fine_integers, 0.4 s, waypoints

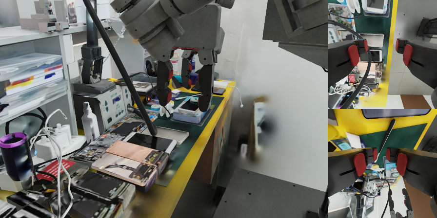R 416 -230 49, -2 51 -86, -100 3 4, 45. L 290 155 132, -1 0 -100, -100 -8 1, 106. Camera -9 860 438, 43 -81 -39, -88 -47 0
41572,-23036,4893,-18882,19698,5581,4459,29007,15476,13167,23003,-21256,-65,10600

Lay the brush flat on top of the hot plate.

41608,-23021,5693,-18887,19675,5578,10599,28772,15288,13212,22981,-21266,-36,10562
